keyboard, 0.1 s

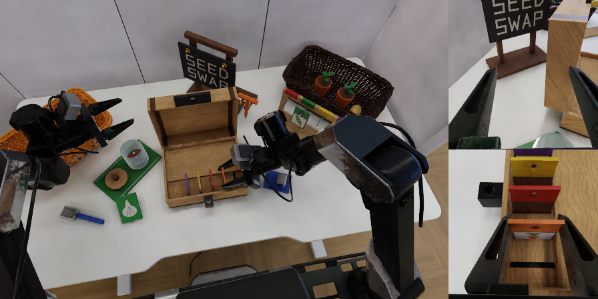R 2 676 275, -85 51 -15, -18 -1 98, 45. L -250 567 399, 83 6 55, 55 0 -83, 70. Camera 757, 0 89 46, 100 0 0

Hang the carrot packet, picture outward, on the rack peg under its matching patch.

R> r4 x45
